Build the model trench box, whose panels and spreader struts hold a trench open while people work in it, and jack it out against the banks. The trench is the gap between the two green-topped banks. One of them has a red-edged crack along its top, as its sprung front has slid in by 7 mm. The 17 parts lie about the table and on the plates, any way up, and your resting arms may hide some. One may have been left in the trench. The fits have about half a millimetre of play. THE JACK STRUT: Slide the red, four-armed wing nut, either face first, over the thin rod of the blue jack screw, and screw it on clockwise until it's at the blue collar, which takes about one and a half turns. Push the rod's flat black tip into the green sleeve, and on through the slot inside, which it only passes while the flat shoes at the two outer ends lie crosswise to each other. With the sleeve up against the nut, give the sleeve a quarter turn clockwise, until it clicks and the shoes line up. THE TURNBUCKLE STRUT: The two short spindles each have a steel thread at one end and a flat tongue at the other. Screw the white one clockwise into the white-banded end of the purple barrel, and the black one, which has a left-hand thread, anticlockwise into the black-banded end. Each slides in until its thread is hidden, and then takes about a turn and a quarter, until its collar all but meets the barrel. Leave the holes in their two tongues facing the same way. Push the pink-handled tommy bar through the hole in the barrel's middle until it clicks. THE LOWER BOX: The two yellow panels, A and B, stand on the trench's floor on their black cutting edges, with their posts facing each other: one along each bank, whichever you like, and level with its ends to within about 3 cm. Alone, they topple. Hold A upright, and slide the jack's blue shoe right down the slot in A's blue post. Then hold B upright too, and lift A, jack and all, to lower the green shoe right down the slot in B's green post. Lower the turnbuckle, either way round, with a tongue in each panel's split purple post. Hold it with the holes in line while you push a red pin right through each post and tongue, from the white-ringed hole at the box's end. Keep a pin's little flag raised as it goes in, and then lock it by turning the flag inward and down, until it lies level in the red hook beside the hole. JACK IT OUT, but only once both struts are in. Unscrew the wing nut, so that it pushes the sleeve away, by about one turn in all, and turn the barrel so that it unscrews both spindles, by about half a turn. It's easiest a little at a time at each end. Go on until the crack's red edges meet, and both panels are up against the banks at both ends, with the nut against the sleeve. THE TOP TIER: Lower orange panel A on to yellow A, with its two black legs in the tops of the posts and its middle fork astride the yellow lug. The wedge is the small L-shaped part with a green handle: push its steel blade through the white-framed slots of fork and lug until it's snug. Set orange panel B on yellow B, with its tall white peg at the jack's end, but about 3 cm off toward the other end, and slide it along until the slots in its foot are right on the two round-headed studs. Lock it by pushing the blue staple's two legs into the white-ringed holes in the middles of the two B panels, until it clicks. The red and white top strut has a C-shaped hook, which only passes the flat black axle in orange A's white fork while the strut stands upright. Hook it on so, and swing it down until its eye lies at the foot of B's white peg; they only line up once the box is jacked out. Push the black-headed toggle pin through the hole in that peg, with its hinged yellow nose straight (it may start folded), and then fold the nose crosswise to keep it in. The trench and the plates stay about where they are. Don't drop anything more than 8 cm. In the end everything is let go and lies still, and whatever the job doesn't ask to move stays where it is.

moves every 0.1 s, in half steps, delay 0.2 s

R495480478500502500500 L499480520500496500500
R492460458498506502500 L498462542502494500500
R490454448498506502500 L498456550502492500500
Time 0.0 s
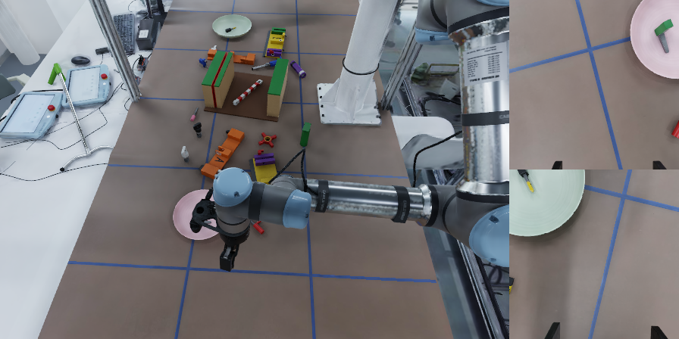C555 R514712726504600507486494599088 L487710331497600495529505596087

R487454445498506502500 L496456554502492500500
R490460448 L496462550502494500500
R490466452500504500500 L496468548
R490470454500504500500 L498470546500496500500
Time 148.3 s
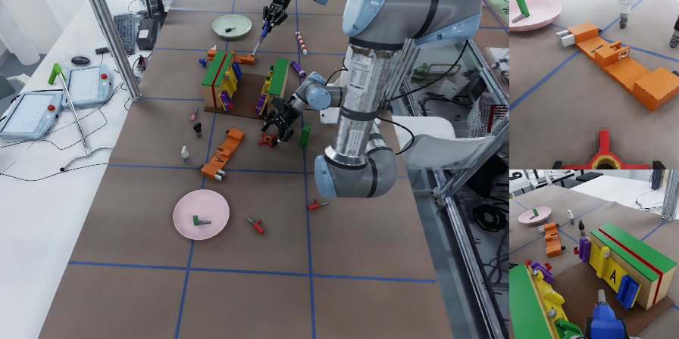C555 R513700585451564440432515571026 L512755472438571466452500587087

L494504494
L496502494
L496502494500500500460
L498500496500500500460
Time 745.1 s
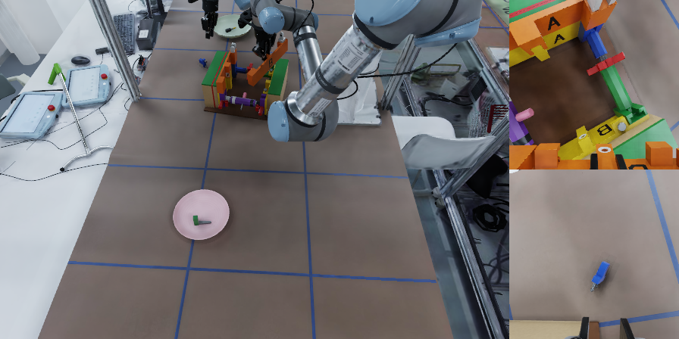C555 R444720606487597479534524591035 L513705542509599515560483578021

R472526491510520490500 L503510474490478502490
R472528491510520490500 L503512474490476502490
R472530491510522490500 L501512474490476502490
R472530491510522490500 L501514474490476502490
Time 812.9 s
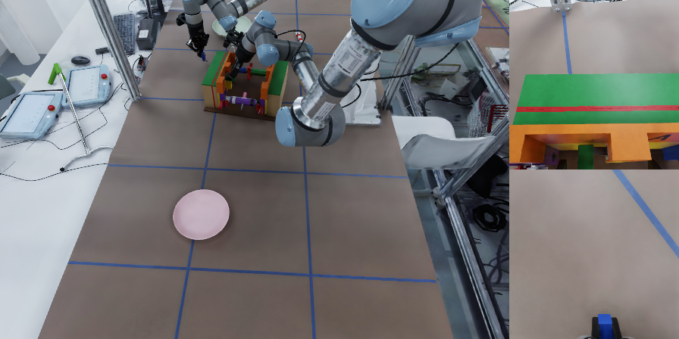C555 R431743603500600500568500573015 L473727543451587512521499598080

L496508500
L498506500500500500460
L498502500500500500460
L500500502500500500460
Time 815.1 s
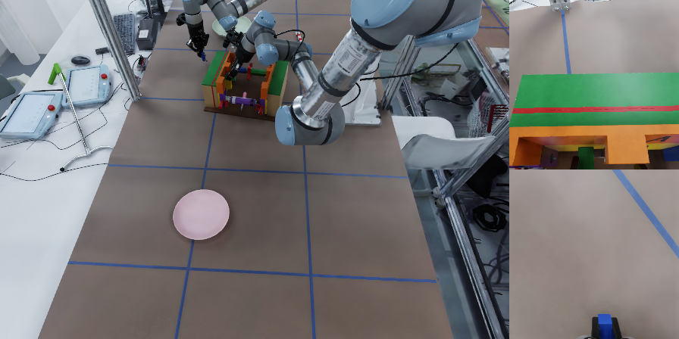C555 R431743603500600500568500573015 L472728544451587511521500598057

L498502496
L498502496
L498502496
L498502496
L498502496
L498502496
R502488498 L498502496498500500520
R504478494 L498502496498500500520
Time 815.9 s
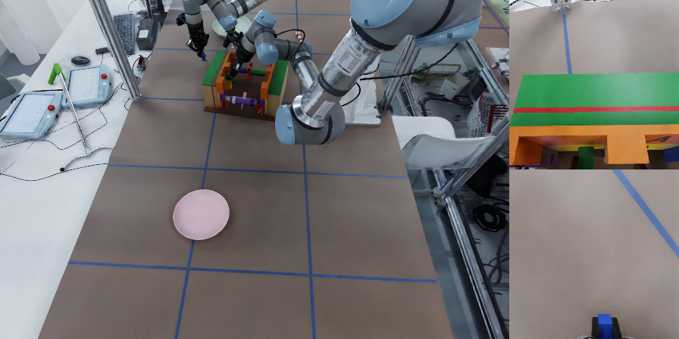C555 R431743603500600500568500573015 L472728544451587510521500598056

R508466492500498500490 L498502496498500500520
R508458494500496500490 L498502496498500500520
R510454494 L498502496498500500520
R510454494500496500490 L500500498500500500506
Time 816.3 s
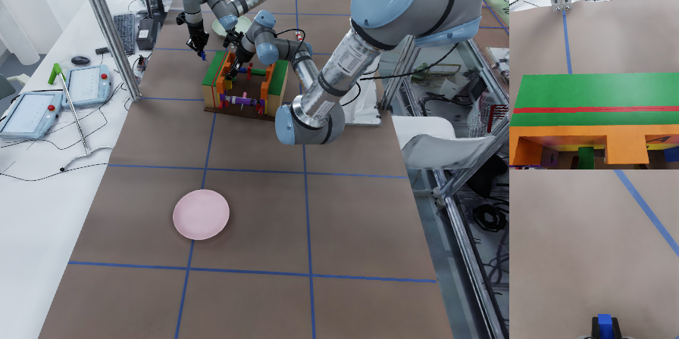C555 R432741602500600500568500574014 L472728544451587510521501598063

R512454491500496500490
R512454491500494500490
R514454489
R514454489
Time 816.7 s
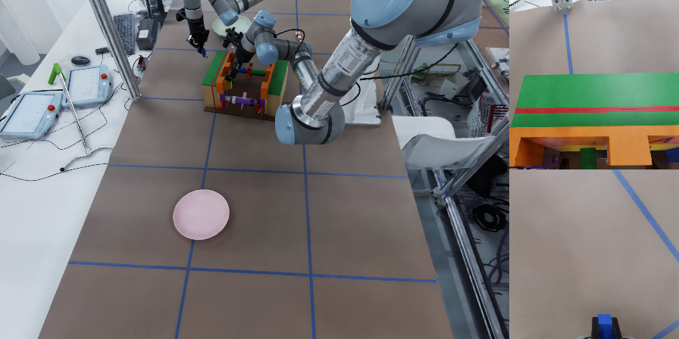C555 R433736601500600500566500575014 L472728544451587509521501598076

R514452489500494500490
R514452489
R514456491
R514458489500496500490 L502498500
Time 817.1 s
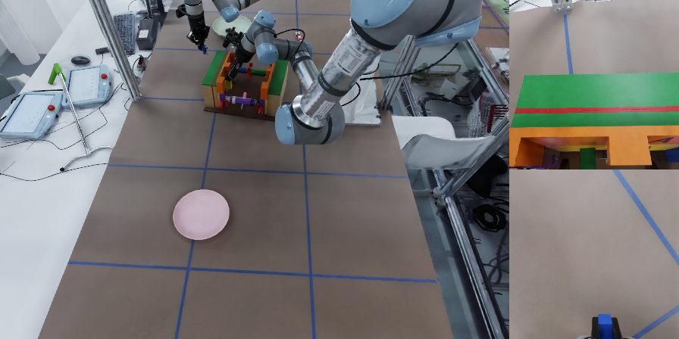C555 R434730599500600500565500576015 L472728544451587509521501598076

R515460487500496500490 L504494500
R517460487500494500490 L506490500
R517458485 L508488498
R517458485500494500490 L508488498
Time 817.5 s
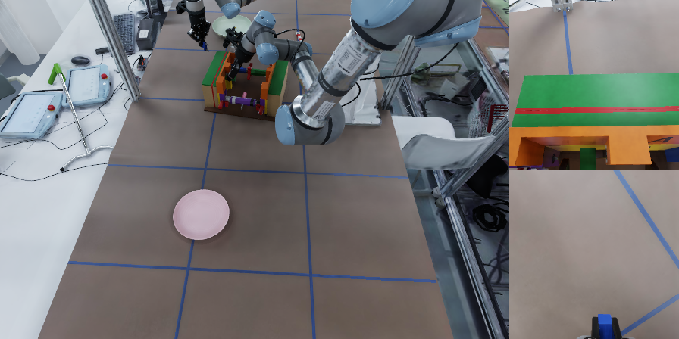C555 R436725598500600500563500577015 L472728544451587510521501598076

R517456485 L508488498
R517456485500494500490 L510488498
R517460485 L508490498
R535436468500492500490 L524462497
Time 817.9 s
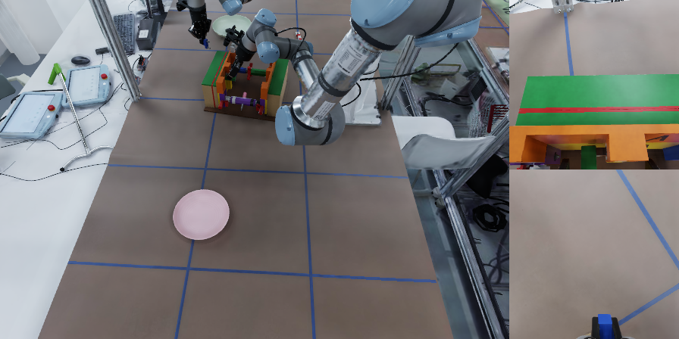C555 R438720596500600500561500579015 L473726543451587510521501598076

R552412452500488500490 L540436494
R554416449500486500490 L542440492
R550428452500488500490 L538450490500502496500
R542444456500490502490 L528468489502502494500
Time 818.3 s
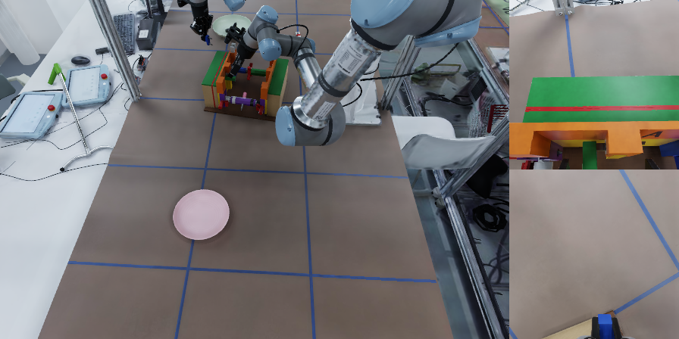C555 R441715593500600500560500580015 L474723543451587510521501598076

R536456462500492502490 L521482487502504492500
R532462464500492500490 L517488487504504492500
R530466467500492500490 L511490485504504492500
R530468467500492500490 L511492485504504492500
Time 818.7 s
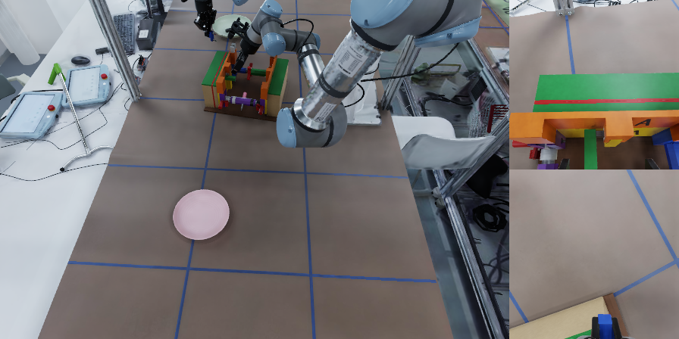C555 R447706587500600500555500583014 L479717542453588511522500598076

R527472471500494500490 L509494488504504492500
R529474469500494500490 L509494486504504492500
R529476469500494500490 L511496481504504490500
R530478467500492500490 L511496479506504490500
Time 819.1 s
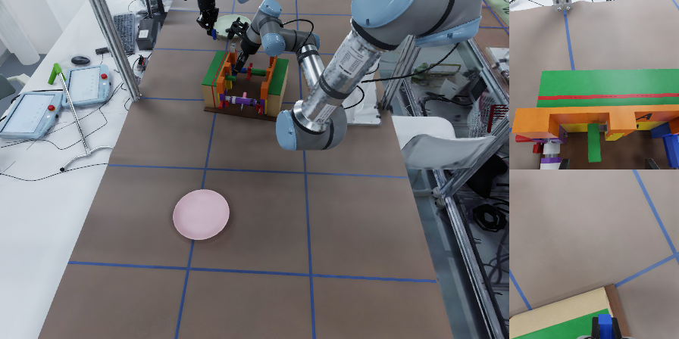C555 R451702584500600500553500585014 L480716540456589513523497597076

R532478466500492500490 L513498475505504488500
R534478464500492500490 L513498473505504488500
R534478464500492500490 L515498473505506488500
R534478464500492500490 L515498473505506488500
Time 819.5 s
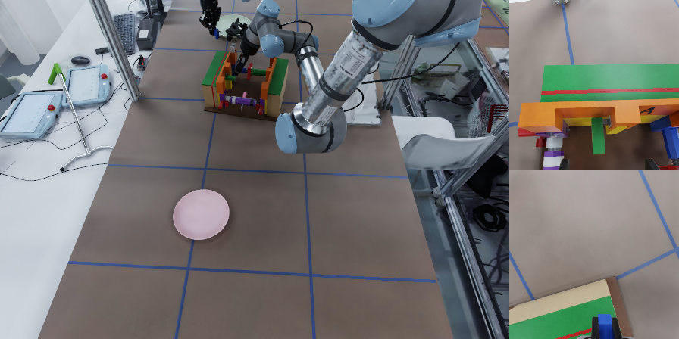C555 R454700580500600500551500586015 L482715537460590515524494597076

R530480467500494500490 L513498475505506488500
R530484467500494500490 L513500473505504488500
R532486466500494500490 L511502471505504488500
R534490464500494500490 L511504469505504488500
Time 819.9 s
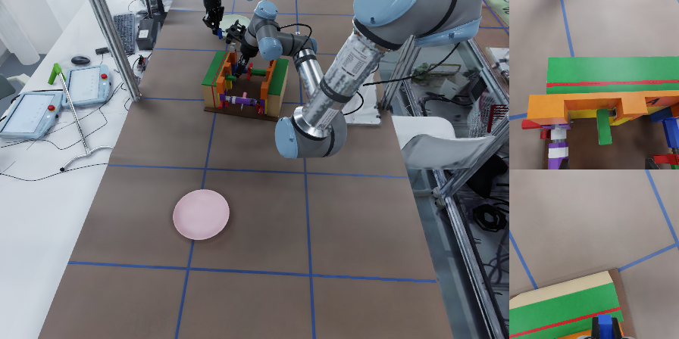C555 R458697577500600500548500588014 L483715534465592518526491596076

R536490464500492500490 L511506467505506488500
R536492464500492500490 L513506467505506488500
R536492462500492500490 L513506467507506488500
R536492462500492500490 L513506467507506488500
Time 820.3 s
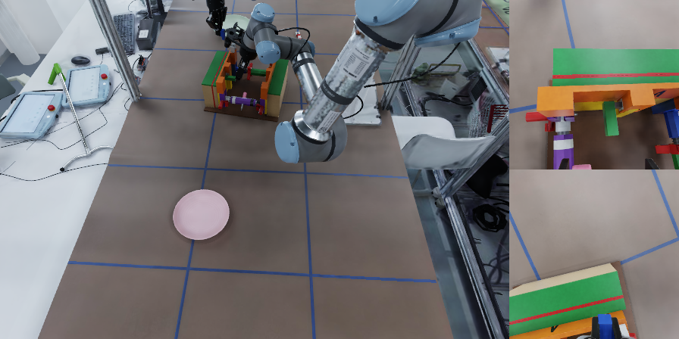C555 R462696573500600501546499589014 L485715531471593521527487595076

R534492464500494500490 L511506469505504488500
R534496466500494500490 L511508469505504488500
R534500466500492500490 L511510467505504488500
R534502464500492502490 L510512465505504488500
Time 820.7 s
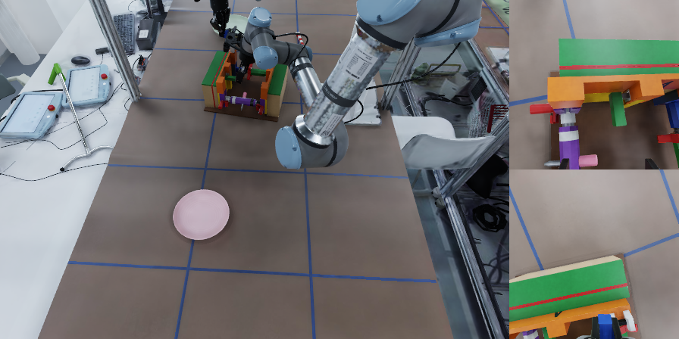C555 R466695569500600501543499590015 L486716527476594524528483594076

R536504464500492502490 L510512465505506488500
R536506464500492500490 L510512465505506488500
R536506464500492500490 L510512463505506488500
R536508464500492500490 L510512463507506488500
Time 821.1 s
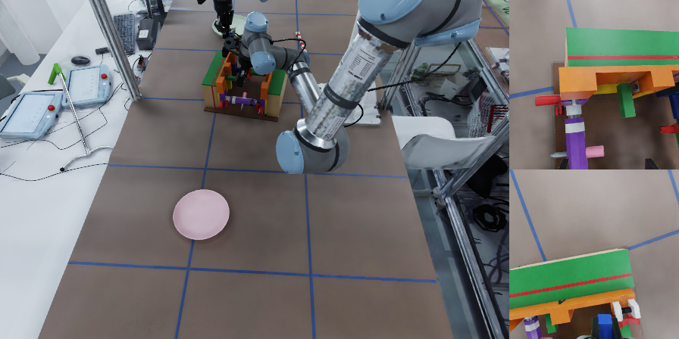C555 R469695565500600501541499591015 L487717523481594527529480594076

R532506466498494500490 L509512468505504488500
R532510466498494500490 L509512468505504488500
R533514468500494500490 L509514470505504488500
R532518466500494500490 L507516468505504488500
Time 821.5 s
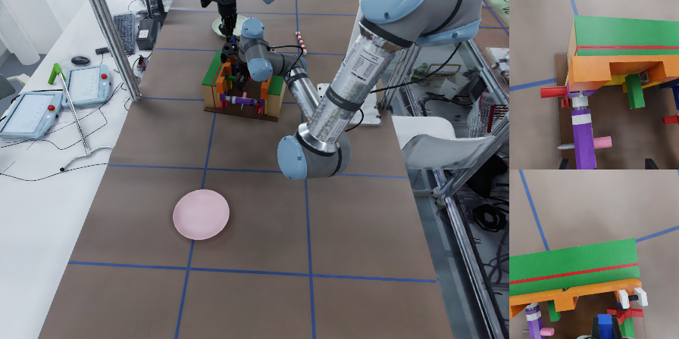C555 R474697561500600501538499593015 L489719518487595530530475592076

R533520468500492500490 L506518466505506488500
R532522466500492500490 L506520466505506488500
R534522466500492500490 L506520466505506488500
R534522466500492500490 L508520466505504488500
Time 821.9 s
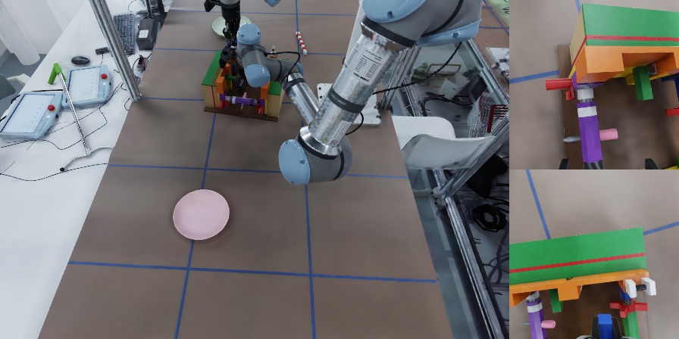C555 R478699558500600501536499593015 L490720515492594532530471591076

R531520471500494500490 L507518468505504488500
R529522473498494500490 L507518470505504488500
R527526475498494502490 L507518472505504488500
R527530475498494502490 L505518472505504488500
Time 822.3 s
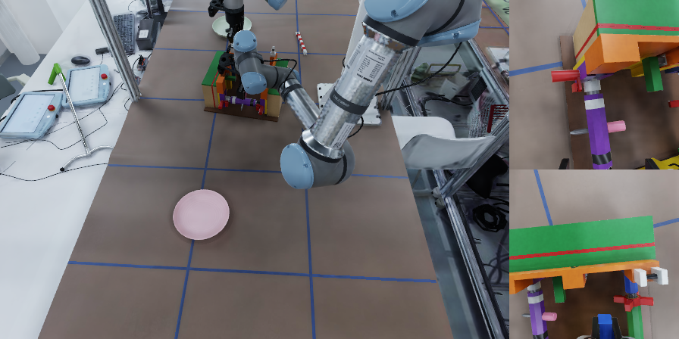C555 R482701554500600501533499594015 L491722511498594535531467589076

R529534477500494500490 L505518474505506488500
R529536477500494500490 L505518474505506488500
R529536477500494500490 L505518474505506488500
R527538479500494500490 L507520472505504488500
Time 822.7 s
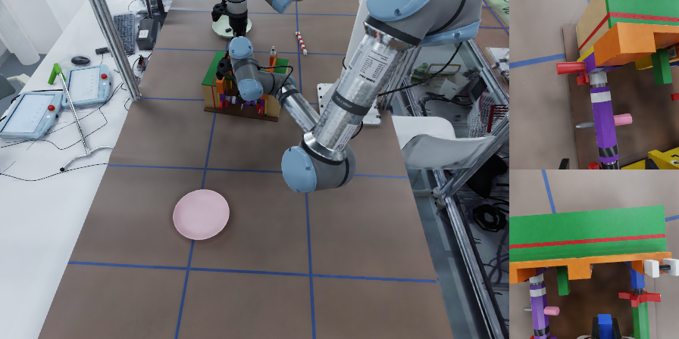C555 R484704551499600500531500595015 L492724508503593537530464588076

R525536481 L505518474505504488500
R523538483500494500490 L505516478506504490500
R523540483 L503514482506504490500
R521542485502494500490 L503514484504504490500
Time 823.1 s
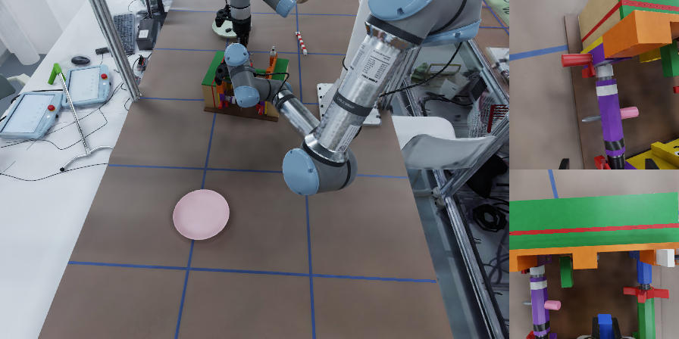C555 R488708548499600500528500596015 L493726504509591539531460586076

R521544485 L503512486504504490500
R521544485502494500490 L503512488504502492500
R521544485 L503512488504502492500
R521546485500494500490 L501512488504502492500
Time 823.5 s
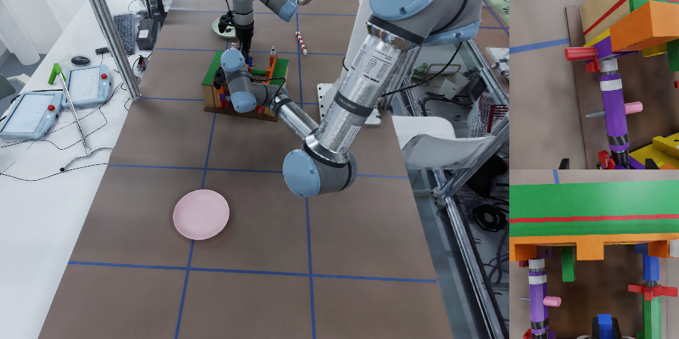C555 R490712546499600500526500597015 L493727503513590541530457585076

R519542487 L501512488504502492500
R517542487 L500510492504516500500
R516540489500496500490 L500508494506526508500
R516540491 L500504496507536514500
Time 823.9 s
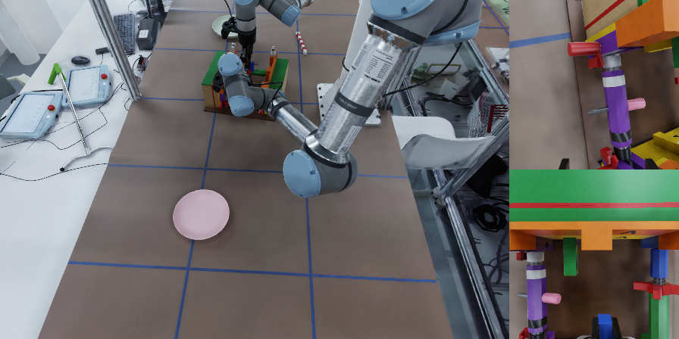C555 R493717544499600500524500597015 L494728501516589542530455584076

R514538493500496500490 L500502498507540518500
R512536493 L498502500507540518500
R512532493 L498502500507536518500
R510530496500496500490 L498502502507534516500
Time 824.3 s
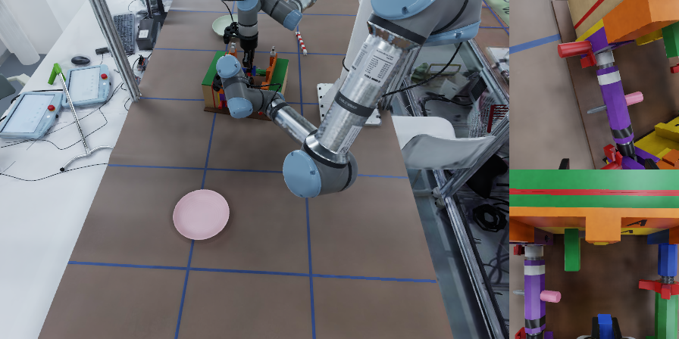C555 R495722543499600500522500598015 L494729500518589543542454578076

R510526496 L498502502507530516500
R510524498 L498502502507536518500
R510522498 L498500502509542522500
R510520500 L498502502509546524500
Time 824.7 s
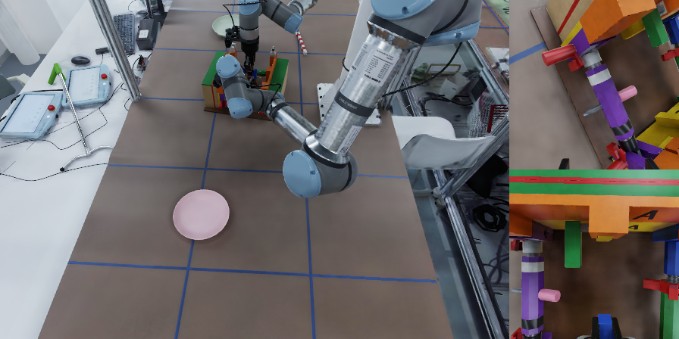C555 R496725542499600500521500598015 L494729500518589543555455570076

R508518500 L498502502509548524500
R508516500 L500500502509546522500
R508516500 L500500502509542520500
R508514500 L500500502507536518500
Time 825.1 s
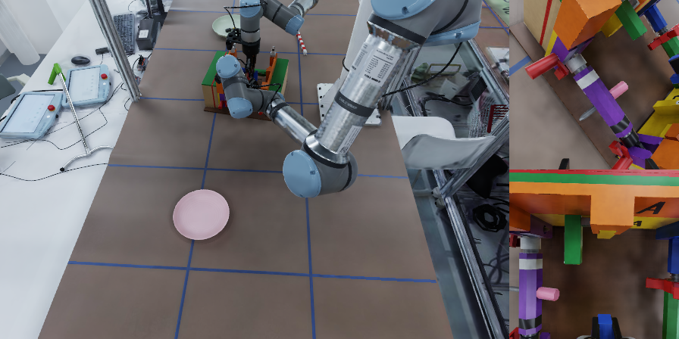C555 R497727542499600500520500598015 L494729500518589543570458558076

R506512500 L500500502507532516500
R506512500 L500500502507530514500
R506510500 L500500502507528514500
R506510500 L500500502505528514500
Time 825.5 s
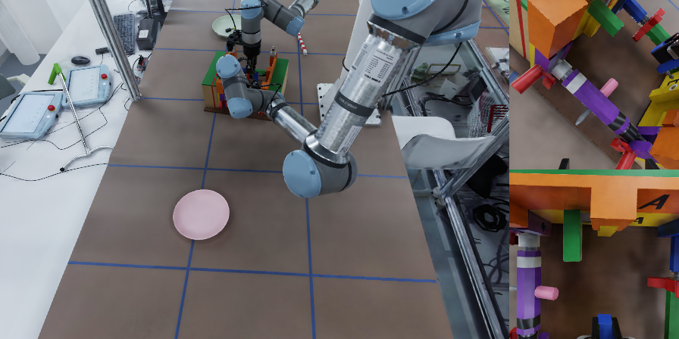C555 R497729542499600500520500598015 L494729500518589543582462544076

R506510502 L500502502505526512500
R506510502 L500502500505526512500
R506510502 L500502500505526512500
R506510500 L500502502505526512500
